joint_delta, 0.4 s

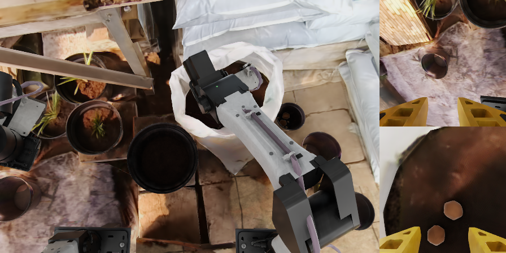R joints 28 114 83 -43 31 84, 419 -123 236, 45 -33 -83, -82 -53 -23, 42. L joints 5 79 84 -88 -23 21, 230 334 390, 7 40 -92, -25 -88 -40, 25. Camera 166 -21 881, 22 1 -97, 1 -100 -1

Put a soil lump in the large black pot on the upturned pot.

R487561470565519479501 L500500500500500500501
